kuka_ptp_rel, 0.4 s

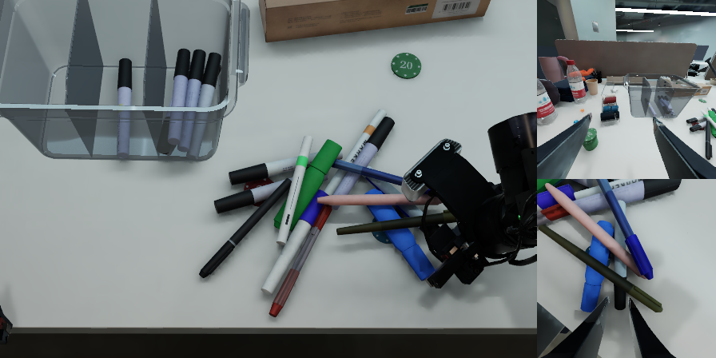R joints 10 96 55 -31 -12 -33, 332 -211 23, 22 25 -94, 71 -70 -2, 30. L joints -1 2 1 2 0 0, 250 300 178, 100 -1 -1, -1 -100 0, 88. Camera 0 1 847, 44 -1 -90, 2 -100 2

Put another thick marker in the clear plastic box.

R: PTP_REL {A1 0.12, A2 0.61, A3 -0.36, A4 1.02, A5 0.10, A6 0.14}
R: GRIP(28.2)
